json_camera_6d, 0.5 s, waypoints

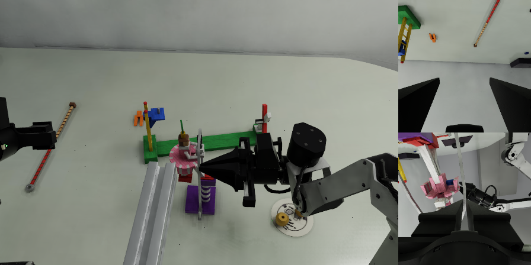R 12 69 615, -100 -2 5, -5 65 -76, 4. L -330 -5 608, -4 -22 97, -100 4 -3, 75. Camera 708, 0 -67 -75
{"right": {"position": [0.012, 0.069, 0.615], "rotation": [0.015, 0.764, 0.645, -0.053, 0.645, -0.762], "gripper": 0.004}, "left": {"position": [-0.330, -0.005, 0.608], "rotation": [0.037, 0.975, 0.220, -0.999, 0.044, -0.031], "gripper": 0.075}}

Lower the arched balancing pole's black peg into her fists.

{"right": {"position": [0.013, 0.078, 0.625], "rotation": [0.019, 0.771, 0.636, -0.051, 0.636, -0.770], "gripper": 0.000}, "left": {"position": [-0.330, -0.005, 0.608], "rotation": [0.035, 0.975, 0.220, -0.999, 0.043, -0.029], "gripper": 0.077}}
